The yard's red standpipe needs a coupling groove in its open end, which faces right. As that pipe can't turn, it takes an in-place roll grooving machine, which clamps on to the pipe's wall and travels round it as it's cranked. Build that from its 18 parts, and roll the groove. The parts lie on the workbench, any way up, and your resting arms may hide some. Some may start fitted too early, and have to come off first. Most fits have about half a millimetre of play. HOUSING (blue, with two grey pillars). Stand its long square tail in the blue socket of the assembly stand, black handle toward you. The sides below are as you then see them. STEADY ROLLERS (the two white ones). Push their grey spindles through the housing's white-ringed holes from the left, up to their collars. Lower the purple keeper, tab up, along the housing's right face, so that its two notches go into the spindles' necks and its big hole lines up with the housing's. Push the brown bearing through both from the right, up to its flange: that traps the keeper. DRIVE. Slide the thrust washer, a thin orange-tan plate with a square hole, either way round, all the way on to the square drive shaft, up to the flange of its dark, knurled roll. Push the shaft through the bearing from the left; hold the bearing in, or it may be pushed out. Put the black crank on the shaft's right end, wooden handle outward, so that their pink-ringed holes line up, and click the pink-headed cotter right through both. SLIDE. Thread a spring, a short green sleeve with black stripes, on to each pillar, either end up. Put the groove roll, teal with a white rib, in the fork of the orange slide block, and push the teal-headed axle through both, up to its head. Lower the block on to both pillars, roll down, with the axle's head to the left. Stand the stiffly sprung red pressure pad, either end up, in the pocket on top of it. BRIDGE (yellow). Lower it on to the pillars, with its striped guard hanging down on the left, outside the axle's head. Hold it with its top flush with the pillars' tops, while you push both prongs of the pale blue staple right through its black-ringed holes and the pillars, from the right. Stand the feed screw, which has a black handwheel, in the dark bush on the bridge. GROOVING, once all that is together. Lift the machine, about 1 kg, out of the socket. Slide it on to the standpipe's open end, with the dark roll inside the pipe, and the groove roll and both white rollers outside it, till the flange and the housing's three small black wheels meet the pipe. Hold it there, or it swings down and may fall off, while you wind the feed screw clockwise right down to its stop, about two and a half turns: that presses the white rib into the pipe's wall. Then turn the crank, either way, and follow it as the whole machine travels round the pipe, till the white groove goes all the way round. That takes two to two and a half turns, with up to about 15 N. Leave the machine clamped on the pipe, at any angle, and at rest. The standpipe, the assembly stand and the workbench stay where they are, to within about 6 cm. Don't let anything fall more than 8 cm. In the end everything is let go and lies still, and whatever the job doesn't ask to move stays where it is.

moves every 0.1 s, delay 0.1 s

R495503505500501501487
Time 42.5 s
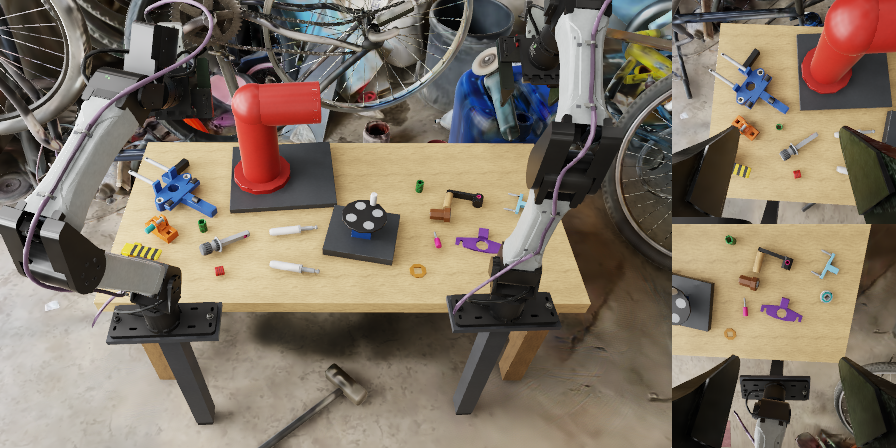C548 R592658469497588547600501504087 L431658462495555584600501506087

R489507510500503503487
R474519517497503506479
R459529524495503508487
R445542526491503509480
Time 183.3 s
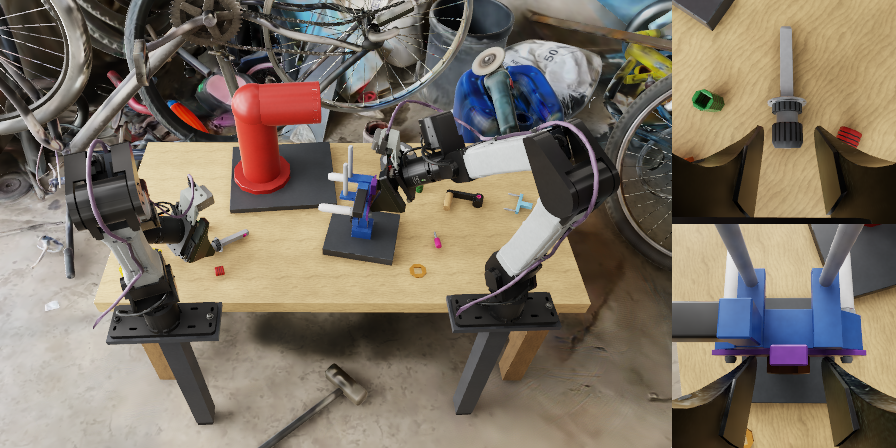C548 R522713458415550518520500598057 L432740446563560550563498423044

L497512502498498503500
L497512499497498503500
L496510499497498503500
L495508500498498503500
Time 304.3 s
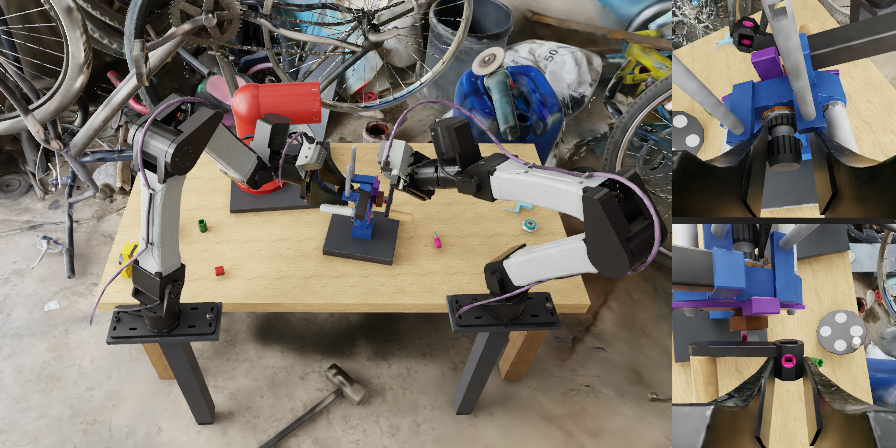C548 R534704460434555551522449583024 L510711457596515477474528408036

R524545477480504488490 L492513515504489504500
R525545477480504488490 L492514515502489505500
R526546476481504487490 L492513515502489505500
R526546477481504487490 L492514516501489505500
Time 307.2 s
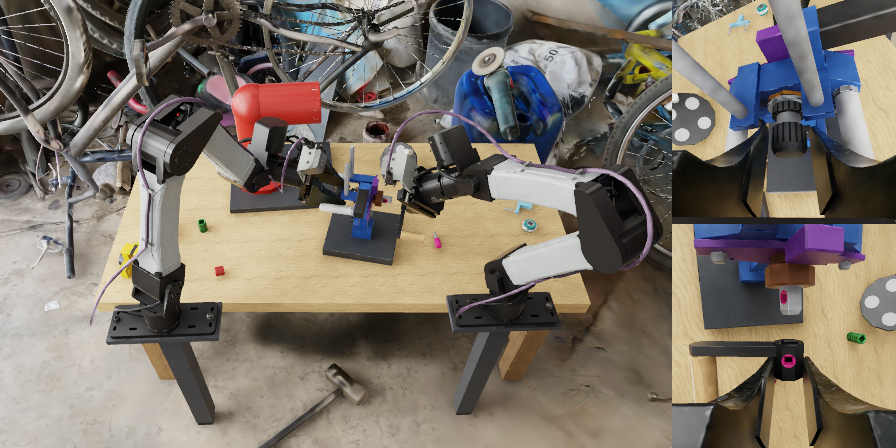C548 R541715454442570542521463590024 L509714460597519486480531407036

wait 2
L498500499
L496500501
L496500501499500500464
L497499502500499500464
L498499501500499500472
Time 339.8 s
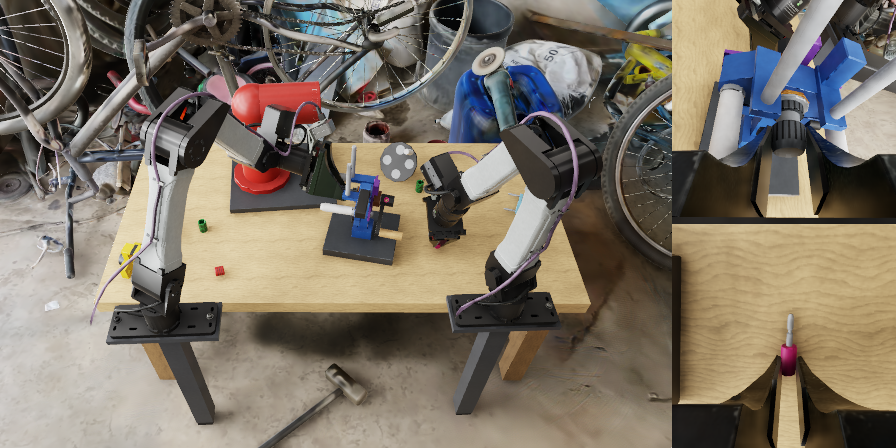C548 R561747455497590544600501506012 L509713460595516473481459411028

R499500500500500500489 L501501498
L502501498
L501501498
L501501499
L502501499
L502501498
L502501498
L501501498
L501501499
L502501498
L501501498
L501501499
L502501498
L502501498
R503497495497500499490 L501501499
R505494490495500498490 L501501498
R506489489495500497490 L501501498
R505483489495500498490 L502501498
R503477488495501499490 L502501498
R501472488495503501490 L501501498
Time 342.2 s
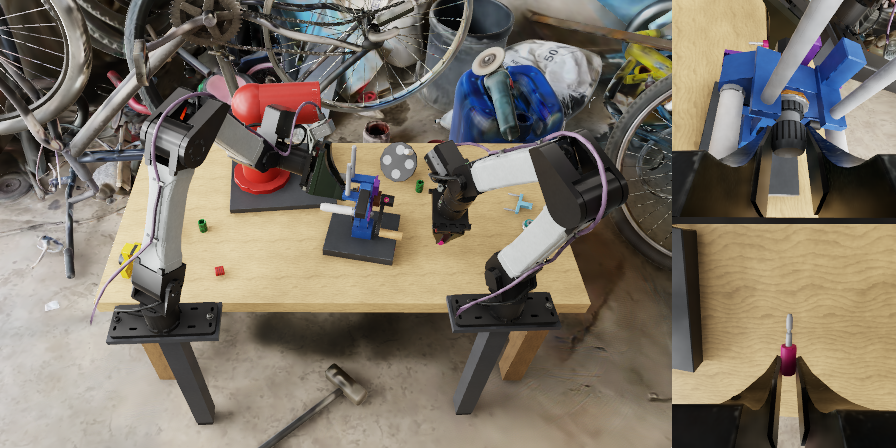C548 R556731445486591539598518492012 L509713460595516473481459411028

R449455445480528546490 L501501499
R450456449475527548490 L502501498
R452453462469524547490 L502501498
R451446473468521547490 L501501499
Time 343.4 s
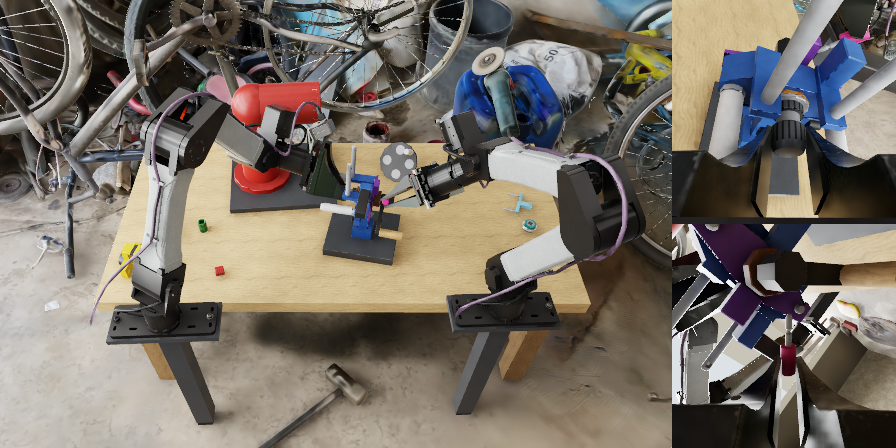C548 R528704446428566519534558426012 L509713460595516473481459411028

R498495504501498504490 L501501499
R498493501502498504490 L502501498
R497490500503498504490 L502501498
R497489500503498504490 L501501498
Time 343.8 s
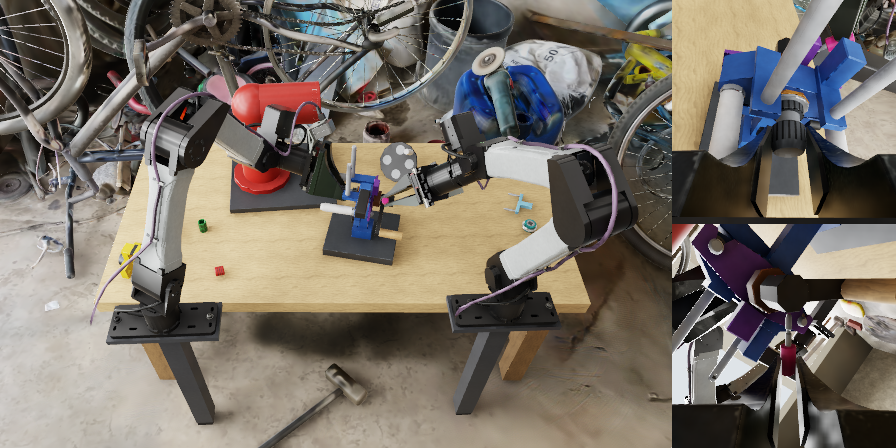C548 R528705447428567518534557425012 L509713460595516473481459411028

R497490500503498504490 L501501498
R497490500503498504490 L501501498
R498490500503498504490 L501501498
R499492500503498503490 L501501499
R499493500503499502490 L502501499
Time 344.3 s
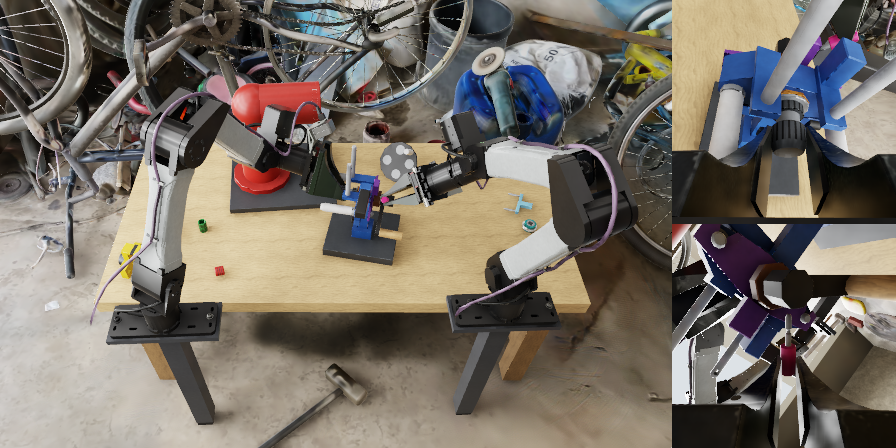C548 R527704447426565517533558426012 L509713460595516473481459411028

R499495500 L502501498
R500496500 L501501499
L501501498
L501501499
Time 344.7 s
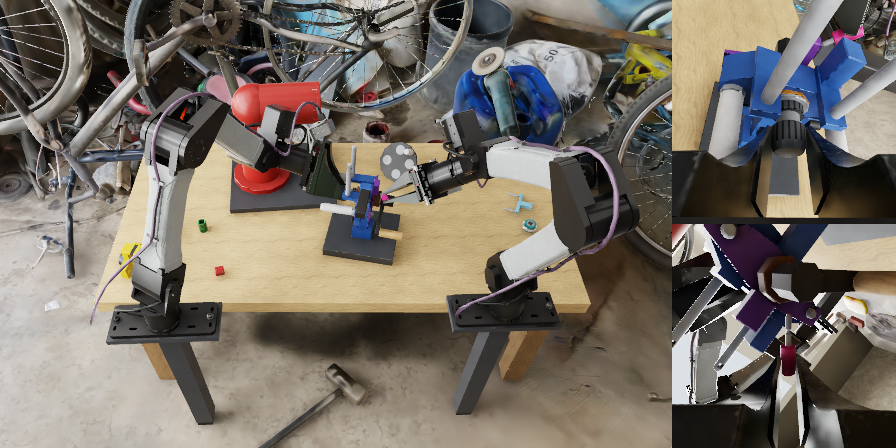C548 R527702447425563518533560427012 L509713460595516473481459411028

L501501498
L502501498
R501502501498501499490 L502501498
R502504502496501498490 L501501498
R502505504496501499490 L501501499
R502506505497501499490 L502501498
R501506504497501499490 L501501499
R501505502497501499490 L501501499
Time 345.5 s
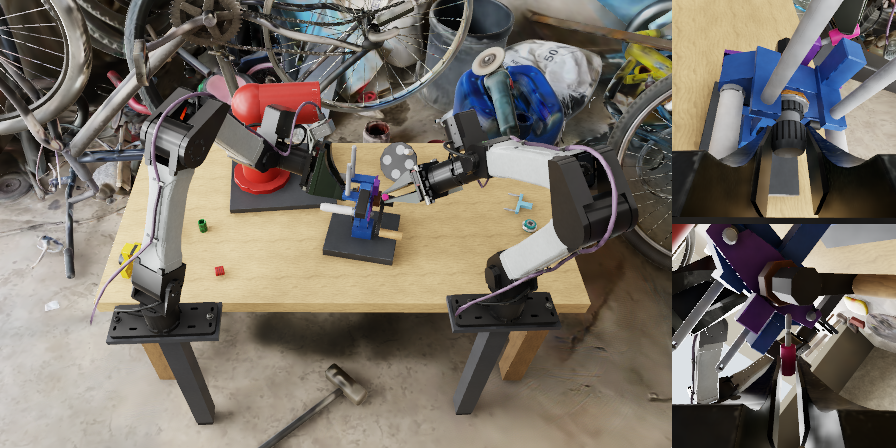C548 R528703448425564519533560427012 L509713460595516473481459411028

R500504502497500499490 L502501498
R500504502497500499490 L502501498
R500504502 L501501498
R500503502 L501501499
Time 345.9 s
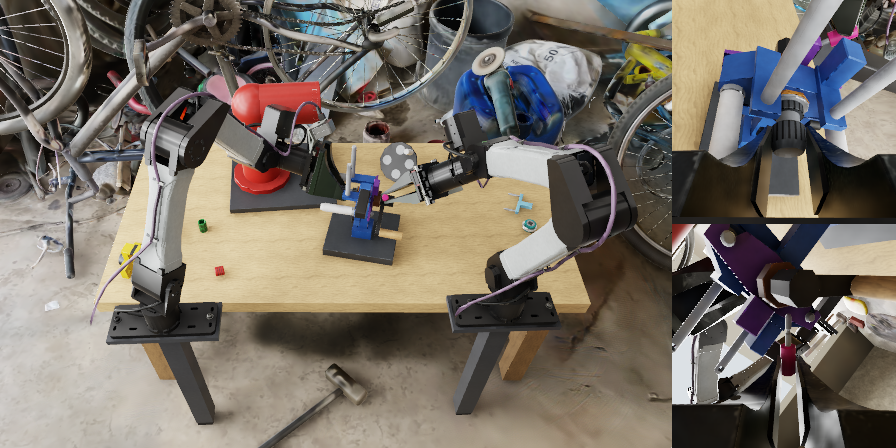C548 R528704448425564518533559426012 L509713460595516473481459411028

R500502502 L501501499
L502501498
L501501499
R501501499 L501501499
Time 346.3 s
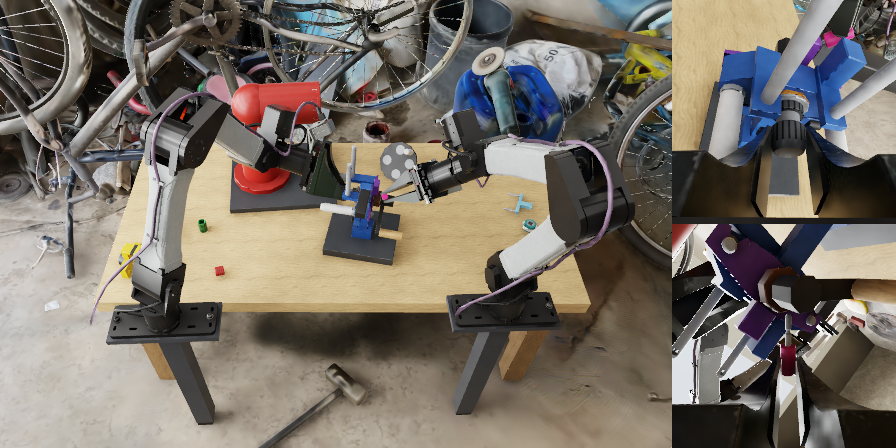C548 R528704449425564518533559426012 L509713460595516473481459411028

R501502498 L502501498
R501502498 L502501498
R501502498 L501501498
R501502498 L501501498
R501502498 L501501498
R500501499 L502501498
L502501498
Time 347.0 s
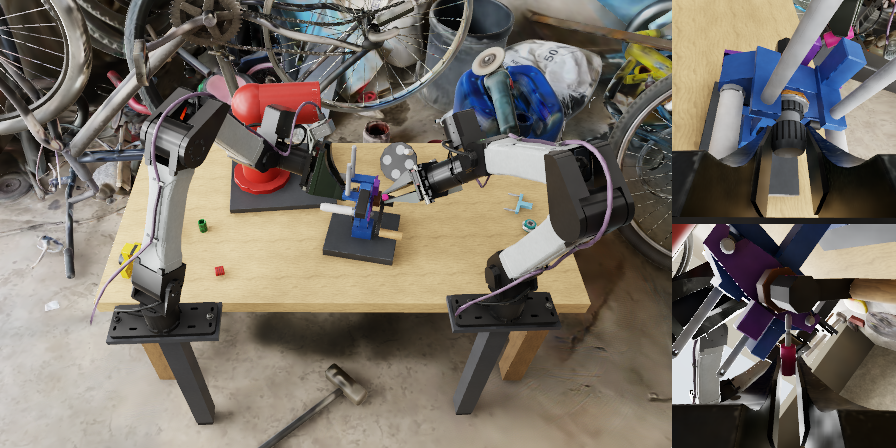C548 R528704448426565517533558426012 L509713460595516473481459411028

L501501498
R500499496 L501501499
R500498493498500499490 L501501498
R500496492499500500490 L502501498
R499493493501500500490 L502501498
R499493499503500501490 L502501499
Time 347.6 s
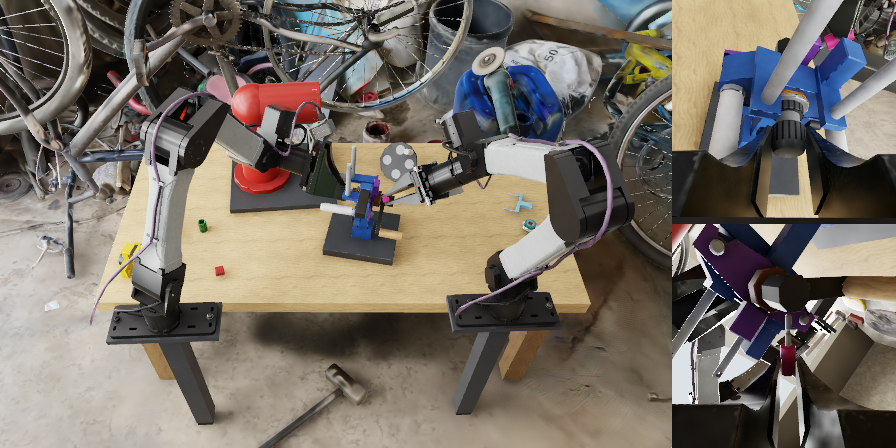C548 R528704447426565516533556425012 L509713460595516473481459411028

R499496503504500501490 L501501499
R500499504 L501501498
R500501504502501501490 L502501498
R499501503 L501501499
R499501503 L501501499
R499501503 L502501498
R499501503 L501501499
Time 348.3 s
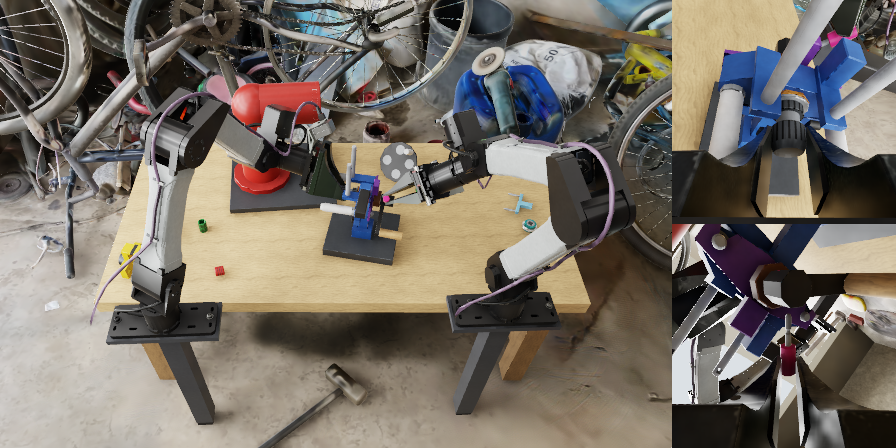C548 R528704447426565516533557425012 L509713460595516473481459411028

R499501502 L501501498
R500502501 L501501499
R500503500 L501501499
R501503499 L502501498
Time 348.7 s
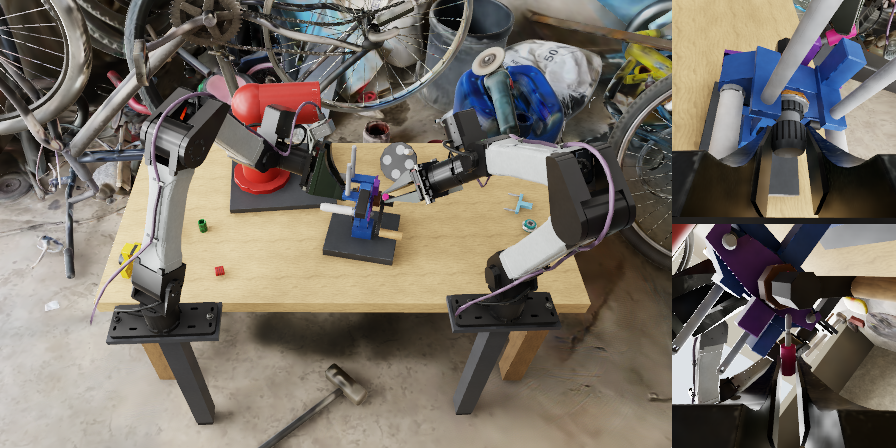C548 R528704448425564518533559426012 L509713460595516473481459411028

R501502499 L501501499
L501501499
L501501498
L502501498
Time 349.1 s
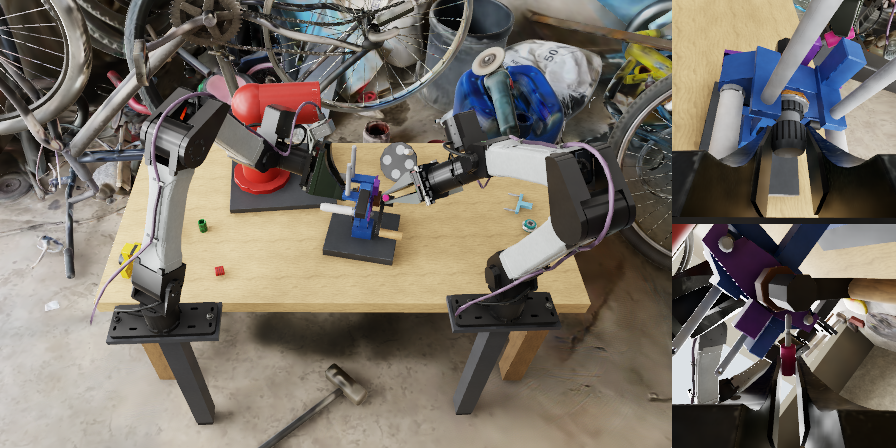C548 R528704448425564518533559426012 L509713460595516473481459411028

L502501498
L501501499
L501501499
R500501501 L502501498
R500502502500499500490 L502501498
R500504503 L501501499
R500504504 L501501499
R500503504 L501501499
R500504503501499500490 L502501498
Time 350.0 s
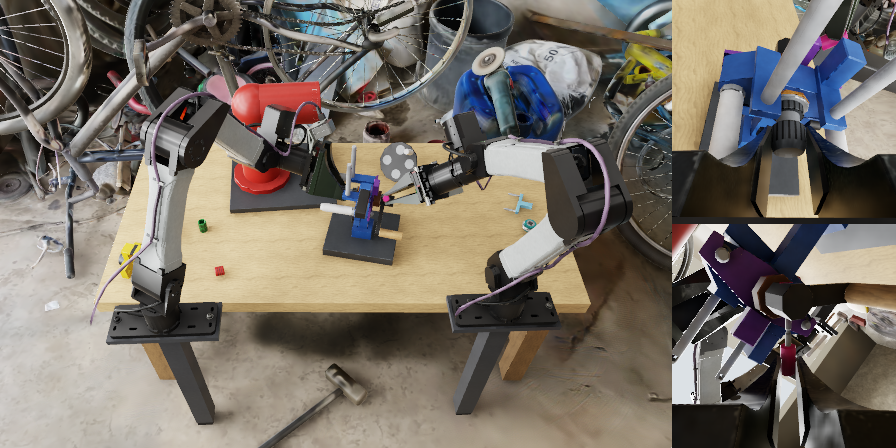C548 R528705449425564517532557425012 L509713460595516473481459411028

R500503502 L502501498
R500503501 L501501498
R500502501 L501501499
R500503501 L501501498
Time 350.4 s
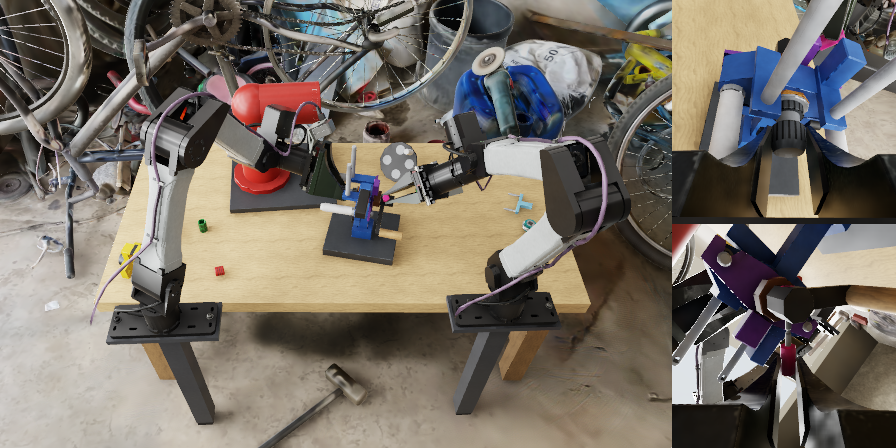C548 R529706449425564517532557424012 L509713460595516473481459411028

R500503501 L501501498
R500502501 L502501498
R500502501 L502501498
R500502501 L501501499
R500502501 L501501499
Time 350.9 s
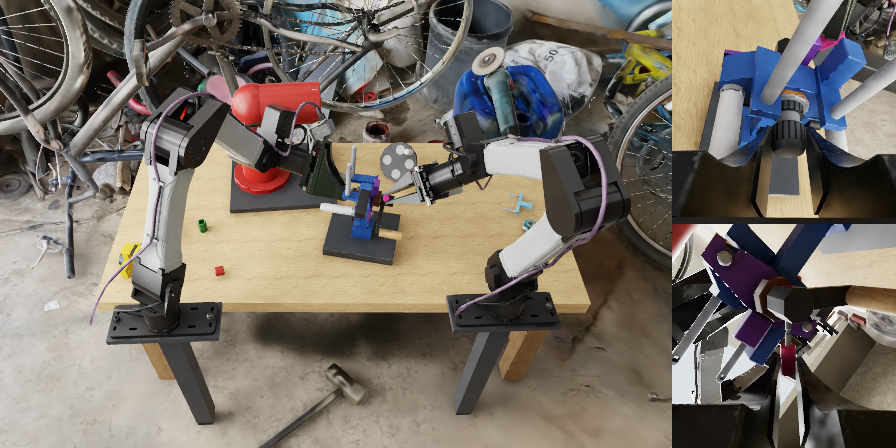C548 R529706449425564517533558425012 L509713460595516473481459411028

R500502501 L502501499
R500502501 L502501498
R500502501 L501501498
R500502501 L501501499
R500502503 L501501498
R500502505502501499490 L501501498
R501505508 L502501498
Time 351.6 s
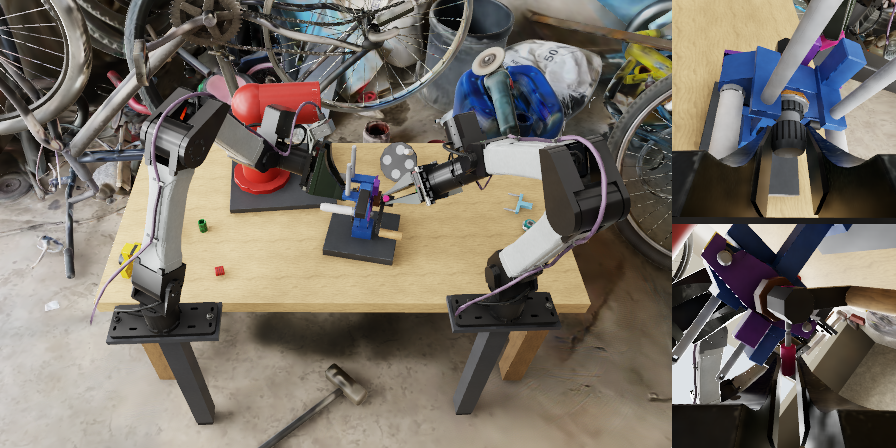C548 R529706449424564516533558425012 L509713460595516473481459411028

R501507511503501499490 L502501499
R501510513503501498490 L501501499
R501509511503501499490 L501501498
R502510512503502498490 L502501498
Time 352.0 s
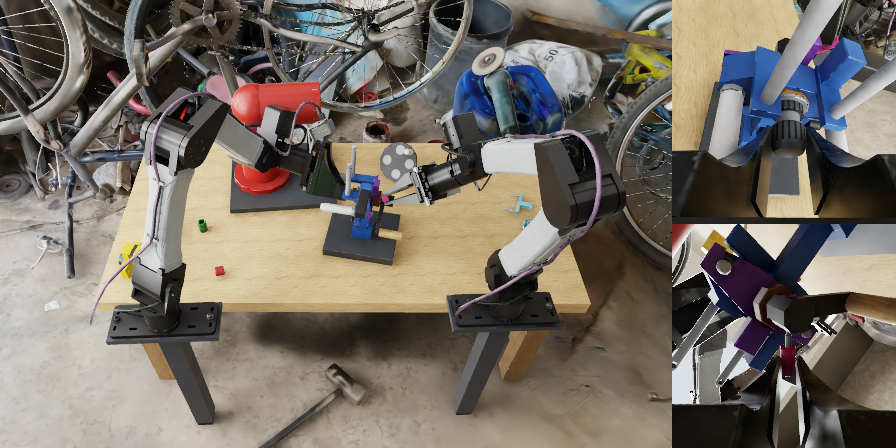C548 R528707450423562514533558426012 L509713460595516473481459411028

R504512513503503497490 L501501498
R505512513503504495490 L501501498
R506512512502505494490 L502501498
R506510511502505494490 L501501498
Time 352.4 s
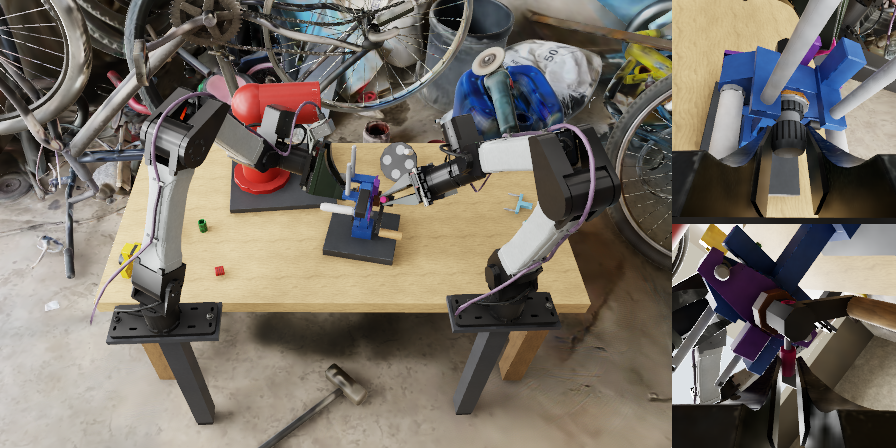C548 R527708451422561513533558426012 L509713460595516473481460410028

R506510511502505494490 L501501498
R506510511502505494490 L502501498
R506510511502505494490 L501501498
R506510511502505494490 L502501498
R506510511502505494490 L502501498
R506510511502505494490 L501501498
R506510511503505494490 L501501498
R506510511503505494490 L501501498
R506510511503505494490 L502501498
R506510511503505494490 L501501498
R506510511502505494490 L501501498
R506510511502506494490 L501501498
R503504505501502497490 L501501498
R499498499499499501490 L502501498
R499499500500500500524 L502501498
R500500502500501499524 L501501498
R500500502500501499520 L501501498
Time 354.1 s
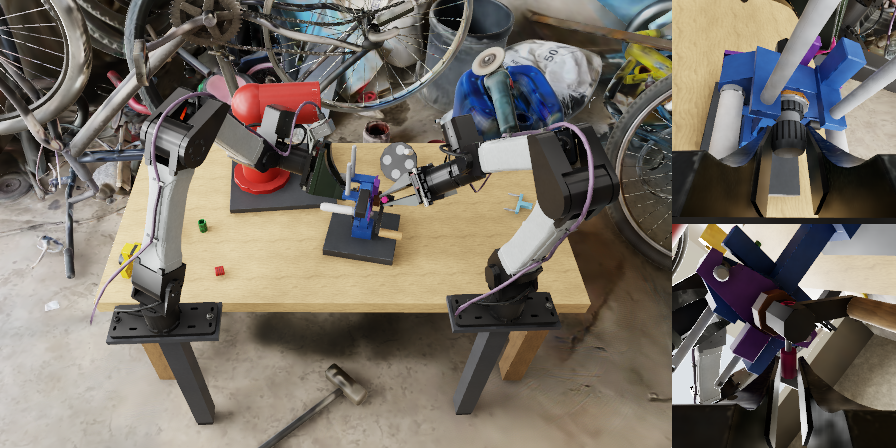C548 R527709451422561513533558426035 L509713460595516473481460410028

R501498502 L501501498
R500497501 L501501498
R500497501 L501501498
R500497500 L501501498
R500497500 L501501498
R500497500 L501501498
R500497500 L501502498
R500497500 L501502498
R500497500 L501501498
R500497500 L501501498
R500497500 L501501498
R500497500 L501501498
R505497497499499500500 L501501498
R510497493497498499500 L501501498
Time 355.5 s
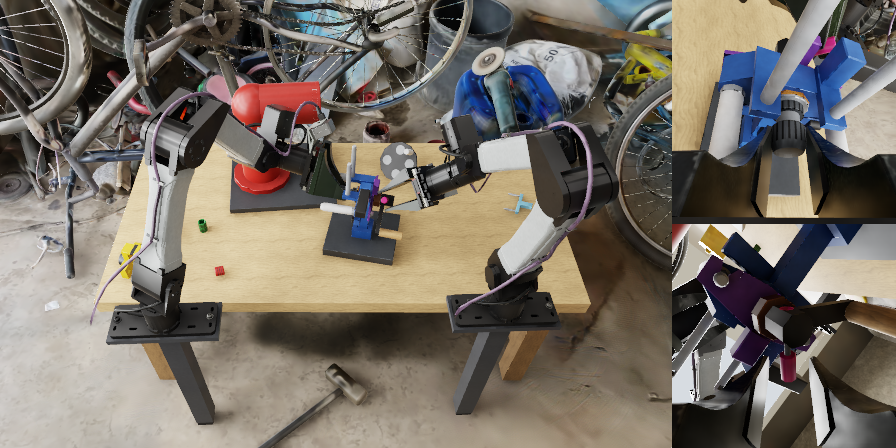C548 R528709451422562513533557425035 L509713460595516473481460410028

R515496494497498499500 L501501498
R516494495497498500500 L501501498
R515492494498496500500 L501501498
R514491492498495500500 L501501498
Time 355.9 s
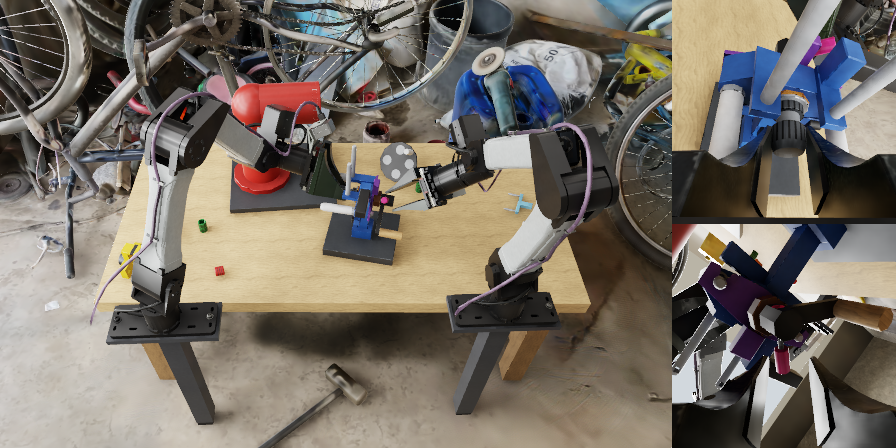C548 R533709451424564513534555424035 L509713460595516473481460410028

R515489491502492497500 L501501498
R517488489504489495500 L501501498
R511487488514480489500 L501501498
R506488487522472483500 L501501498
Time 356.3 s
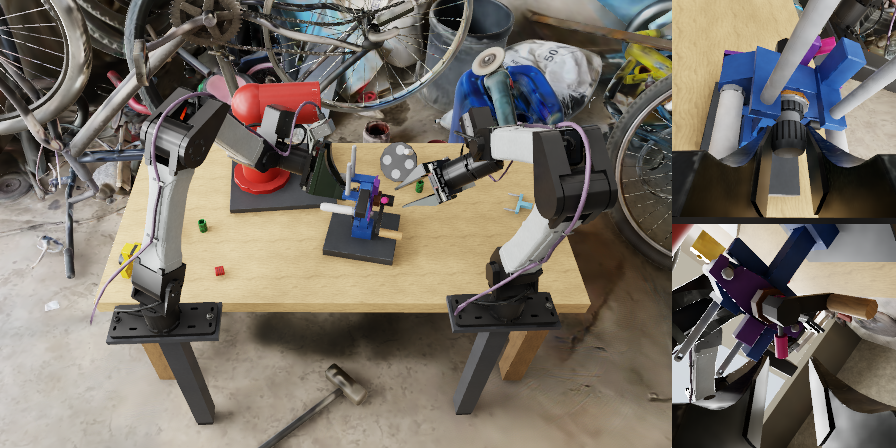C548 R537705452428568512545560434035 L509713460595516473481460410028

R500490486530466479500 L501501498
R496493484533462477500 L501501498
R497498484534461476500 L501501498
R500501486534461475500 L501501498
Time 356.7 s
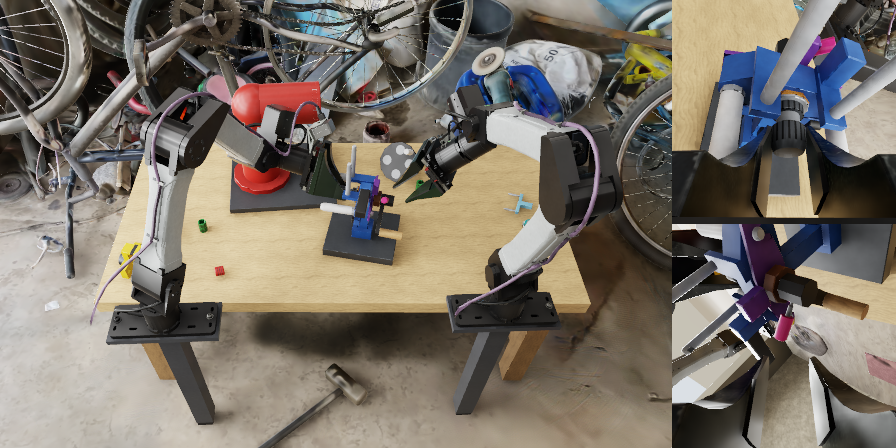C548 R535701449436576512572564473035 L509713460595516473481460410028

R502503489534460475500 L501501498
R503503492534460475500 L501501498
R503504496534460476500 L501501498
R504505499535460476500 L501501498
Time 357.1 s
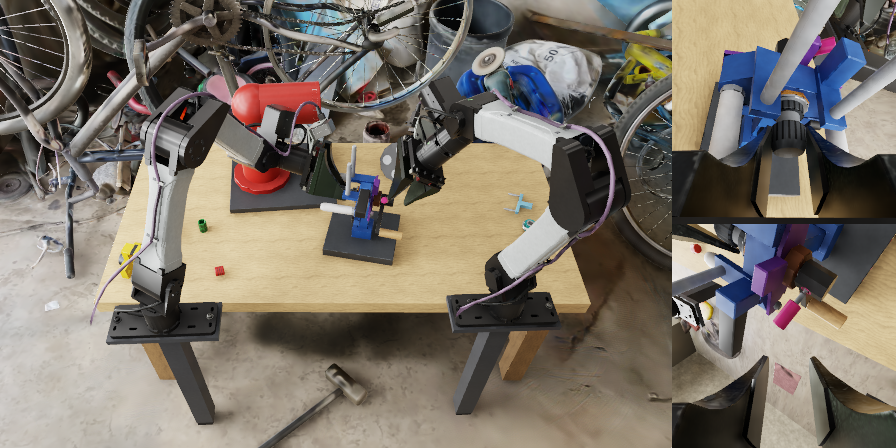C548 R532701444450585515584544532035 L509713460595516473481460410028

R504504501535460476500 L501502498
R503502503535459476500 L501501498
R502499505535459476500 L501501498
R502496506534459476500 L501501498
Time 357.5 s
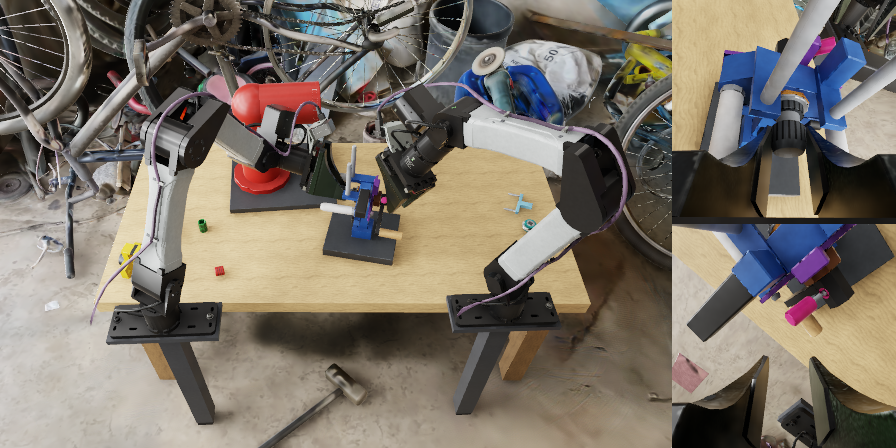C548 R531704441461589523566510574035 L509713460595516473481460410028

R501491507534460476500 L501501498
R500488507534460475500 L501501498
R499484506535460475500 L501501498
R499481505535460474500 L501501498
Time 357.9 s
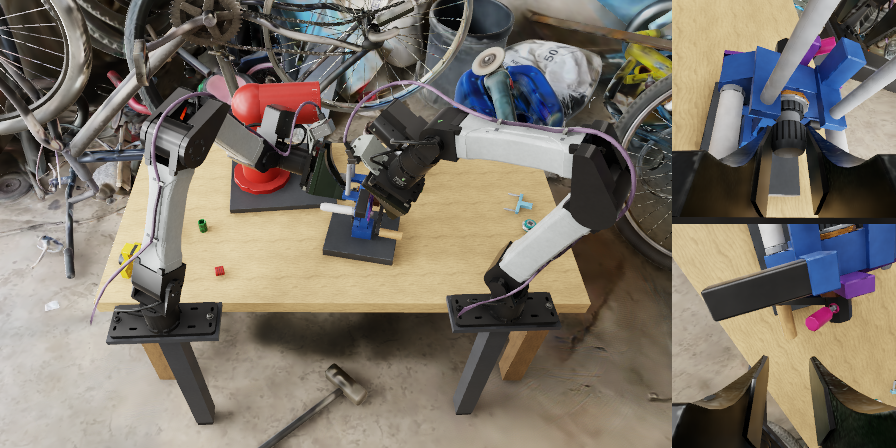C548 R530703440467589533532478592035 L509713460595516473481460410028

R496476504535461475500 L501501498
R494474504534462476500 L501501498
R489476506532467481500 L501501498
R485479508529470485500 L501501498
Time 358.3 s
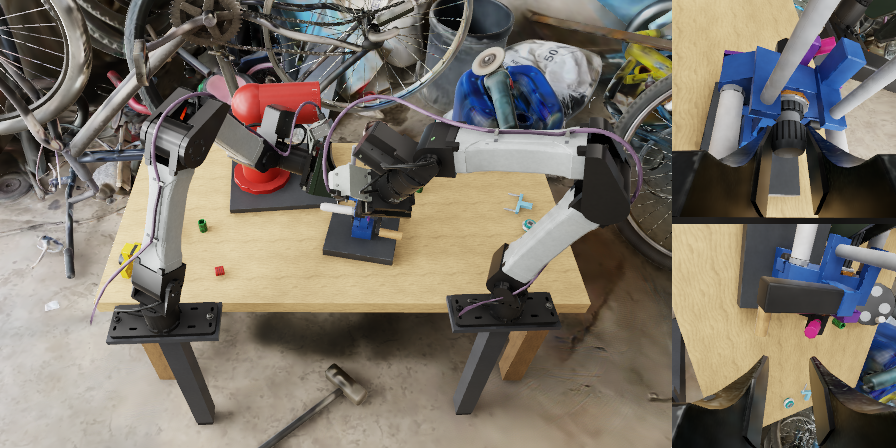C548 R526698438468584545486449585035 L509713460595516473481460410028

R488492515522480491500 L501501498
R491505522515487495500 L501501498
R501515521509495495500 L501501498
R507517518505499495500 L501501498
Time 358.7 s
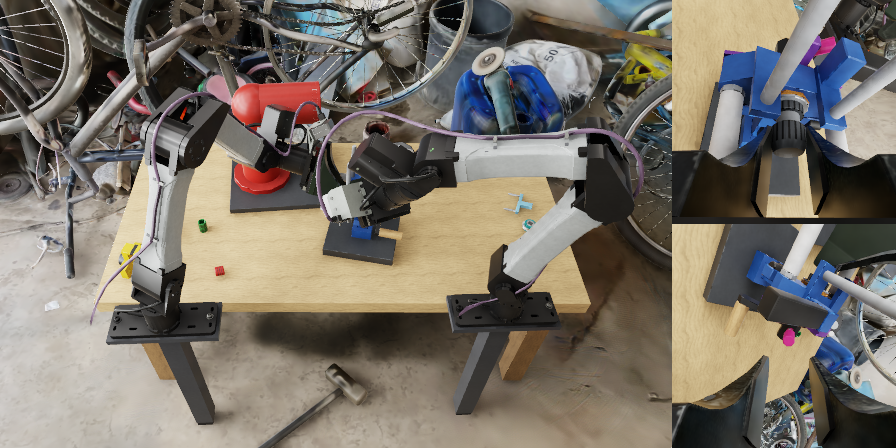C548 R525699441467580551467440573035 L509713460595516473481460410028

R504511512503500497500 L501501498
R501507508503500498500 L501501498
R499504505 L501502498
R499505505 L501501498
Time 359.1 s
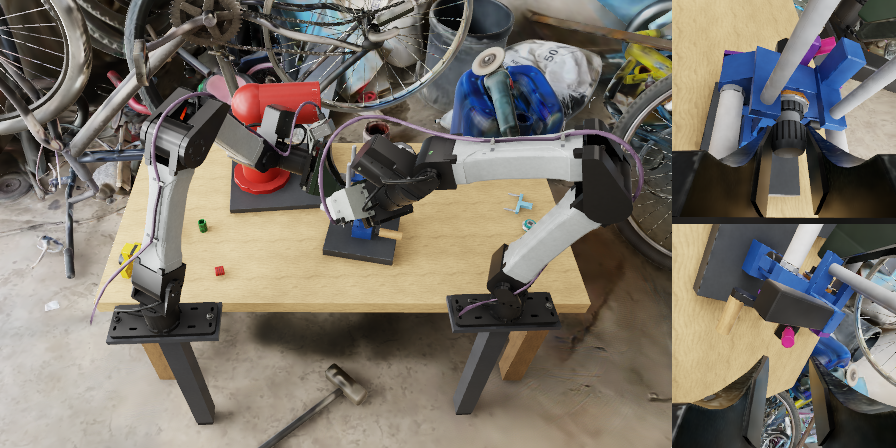C548 R526700443468580551466440572035 L509713460595516473481460410028

R500505504 L501501498
R500505504 L501501498
R500504504 L501502498
R500503504 L501501498
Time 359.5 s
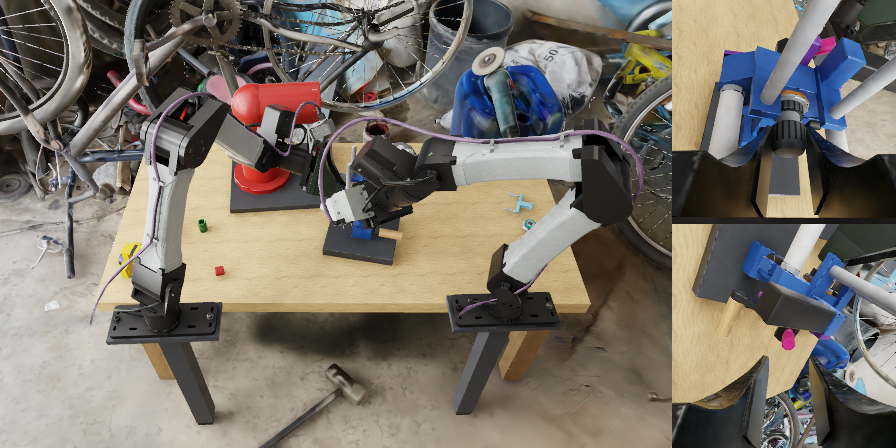C548 R526701443468579552465439572035 L509713460595516473481460410028

R500502503 L501501498
R501502502 L501501498
R501501501 L501501498
L501501498
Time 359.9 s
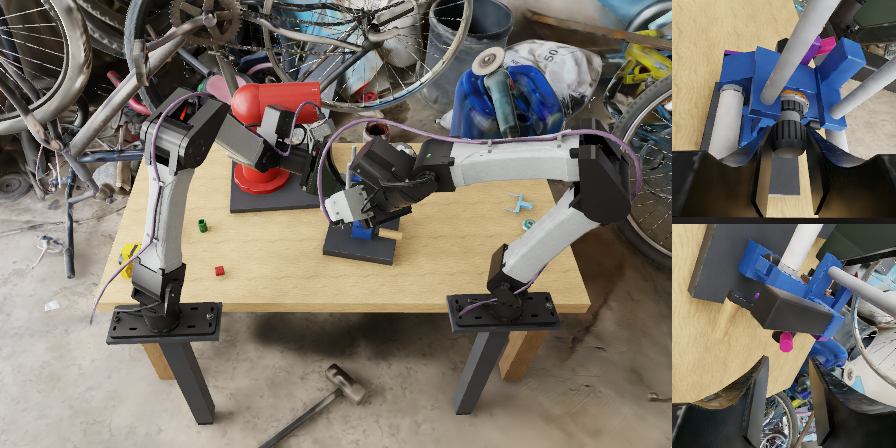C548 R526701444469579553466439571035 L509713460595516473481460410028

L501501498
L501501498
R499503502500499501500 L501501498
R497504504500499502500 L501501498
R497507507 L501501498
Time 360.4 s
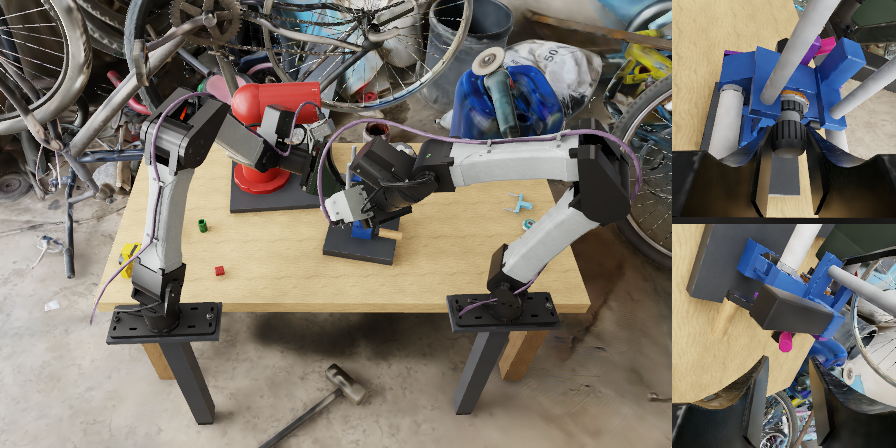C548 R526702445469579554466438571035 L509713460595516473481460410028

R495507508500498503500 L501501498
R494509508500498503495 L501501498
R493510507499497503495 L501501498
R493511506498497502495 L501501498
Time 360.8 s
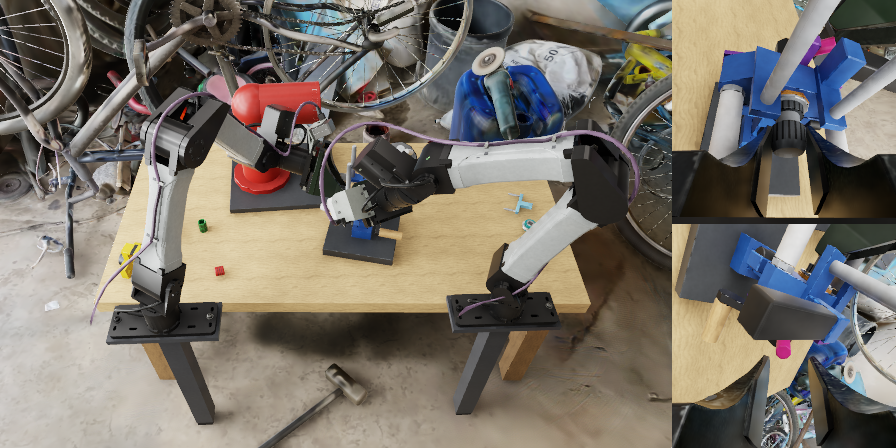C548 R527705449470578555467437570031 L509713460595516473481460410028

R494511507498497502500 L501501498
R496511504498497501500 L501502498
R498511502497497500500 L501501498
R497507499497497501500 L501501498
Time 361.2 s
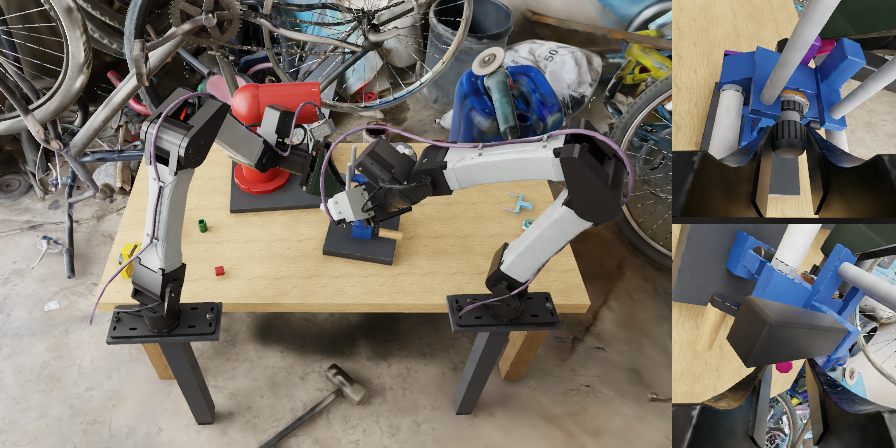C548 R528708451471578555466438570029 L509713460595516473481460410028

R496504498497498502500 L501501498
R495502497498498502500 L501501498
R495502497498498502500 L501501498
R495502496498498502500 L501501498
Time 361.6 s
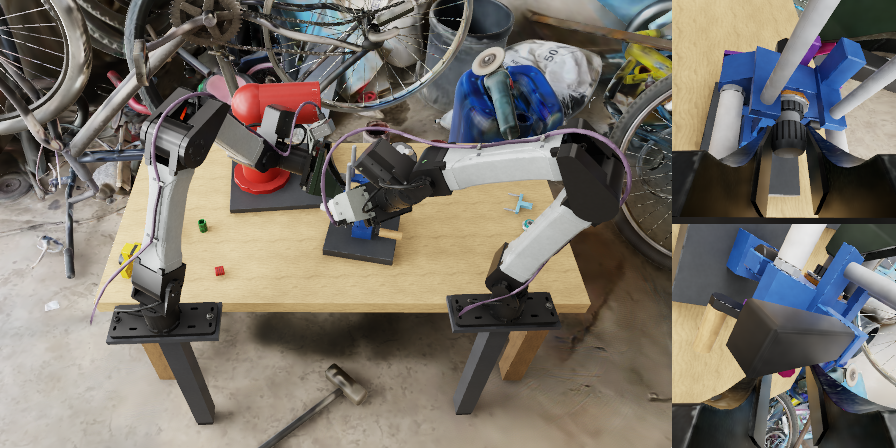C548 R528709451471578555466438570029 L509713460595516473481460410028

R495502496498498501500 L501501498
R496502497498498501500 L501501498
R497501497 L501501498
R497500498 L501501498
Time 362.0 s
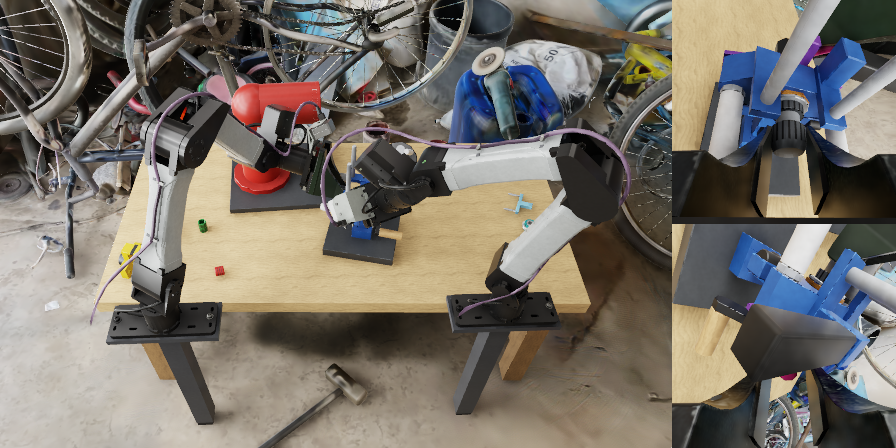C548 R527709451470579553466439571029 L509713460595516473481460410028

L501501498
L501501498
L501501498
L501502498
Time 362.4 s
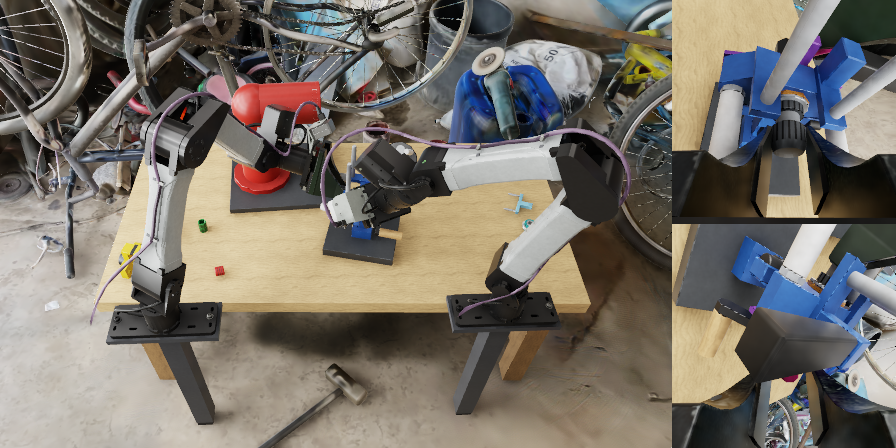C548 R527709451469579553465439571029 L509713460595516473481460410028

R500499501500500500471 L501501498
R500499500500500500471 L501501498
R500499500500500500486 L501501498
R500500499500500500489 L501501498
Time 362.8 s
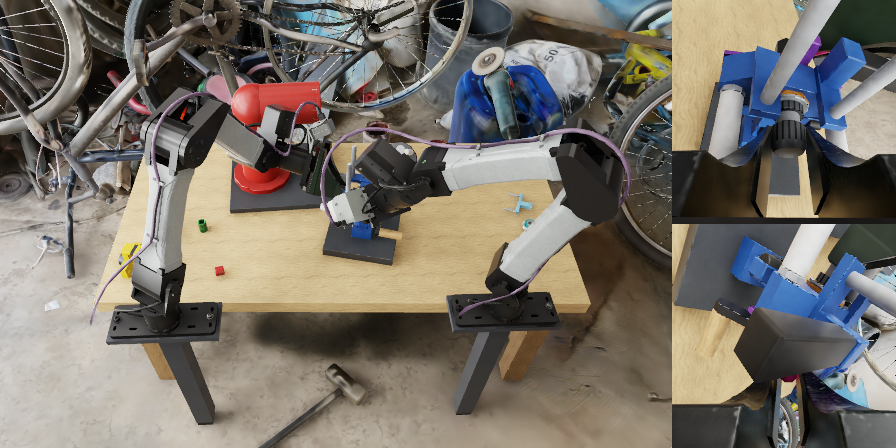C548 R527709451469579553465439571012 L509713460595516473481460410028

R500500500500500500489 L501501498
R500500500500500500489 L501501498
L501501498
L501501498
L501501498
L501501498
L501502498
L501501498
L501501498
L501501498
L501501498
L501501498
L501502498
L501501498
L501501498
R500501500498498501490 L501501498
R499502500496497502490 L501501498
R502505502495496503490 L501501498
R505507504493496503490 L501501498
R507507506495498503490 L501501498
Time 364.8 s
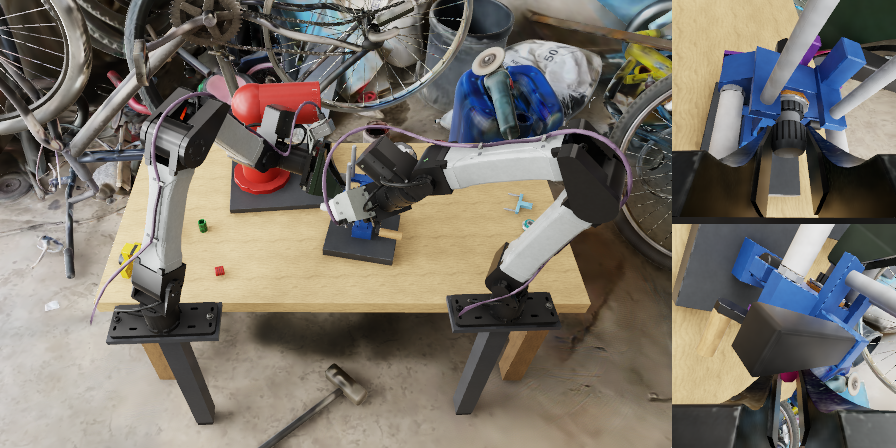C548 R527709451466580550466440573012 L509713460595516473481460410028

R508507506497500501490 L501501497
R509509503500502498490 L501501497
R511511501503504495490 L501502497
R509512499498503494490 L501502497
